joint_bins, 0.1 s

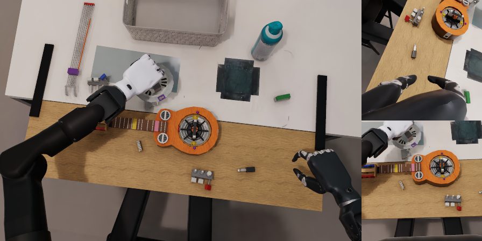R joints -22 -84 29 -10 4 -6 11, 395 -332 173, 6 53 -85, 91 31 26, 18, tips -16 97 167, -16 141 177, -33 104 137, -39 104 115, -53 104 115. L joints -71 34 -70 19 34 4 -14, 595 94 134, 10 -11 -99, 62 -78 14, 22, tips 42 109 147, 41 160 145, 50 116 106, 63 116 91, 86 113 82. Camera 297 -33 1038, 20 3 -98, 14 -99 0

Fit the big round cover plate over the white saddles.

128 128 128 128 128 128 128 83 128 128 128 128 128 128 128 128 128 128 128 128 128 128 128 128 127 127 124 128 125 129 0 128 128 128 128 128 128 128 128 128 128 128 128 128 128 128
